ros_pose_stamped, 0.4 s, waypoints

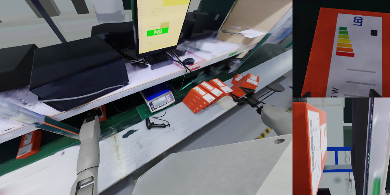R 208 -885 249, 100 1 2, -2 0 100, 89. L 748 273 47, 74 -2 -67, -3 -100 -1, 48. Base. Head -29 54. Camera 181 23 791, 52 -29 -81, -49 -87 0
right_pose: {position: {x: 0.2083, y: -0.8846, z: 0.2490}, orientation: {x: 0.490, y: 0.498, z: 0.509, w: 0.503}}
right_gripper: {position: 0.0886}
left_pose: {position: {x: 0.7476, y: 0.2728, z: 0.0470}, orientation: {x: 0.913, y: -0.017, z: 0.407, w: 0.002}}
left_gripper: {position: 0.0482}
base: {forward: 0.0000, left: 0.0000, turn_left: 0.000}
head: {pan: -0.503, tilt: 0.944}

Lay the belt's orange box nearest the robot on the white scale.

right_pose: {position: {x: 0.2275, y: -0.8868, z: 0.2487}, orientation: {x: 0.491, y: 0.498, z: 0.510, w: 0.501}}
right_gripper: {position: 0.0900}
left_pose: {position: {x: 0.7560, y: 0.2715, z: 0.0263}, orientation: {x: 0.909, y: -0.017, z: 0.416, w: 0.001}}
left_gripper: {position: 0.0498}
base: {forward: -0.0003, left: -0.0003, turn_left: -0.001}
